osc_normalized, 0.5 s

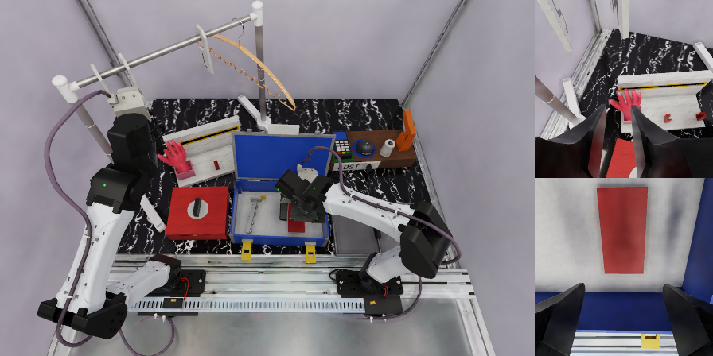R 184 -90 86, 35 1 -94, -5 -100 -3, 81. L 294 315 381, 92 30 -25, 30 -95 -3, 24. Camera -171 12 947, 50 0 -86, 0 -100 0

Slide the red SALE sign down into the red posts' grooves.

[-0.014, -0.012, -0.069, -0.027, 0.017, 0.023, -0.92, 0.000, 0.000, 0.000, 0.000, 0.000, 0.000, 0.43]
